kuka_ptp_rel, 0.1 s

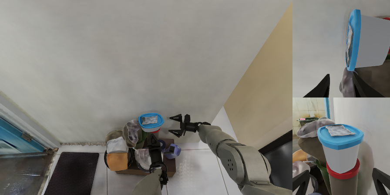R joints -36 -6 1 7 -6 46 87, 605 -94 546, 16 99 -3, 99 -17 -3, 89. L joints -7 10 -40 -80 -61 42 -31, 497 27 601, 99 12 -3, -3 -7 -100, 32. Torso joints -415. Base. Camera 157 59 1374, 63 0 -78, 0 -100 -1

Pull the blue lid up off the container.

R: PTP_REL {A1 -0.30, A2 0.19, A3 -0.40, A4 0.00, A5 -0.43, A6 0.00, A7 1.61}
L: PTP_REL {A1 -0.03, A2 -0.03, A3 0.54, A4 -0.34, A5 -2.65, A6 -0.01, A7 2.29}
L: GRIP(31.4)
SET_torso({t1 -9.3})
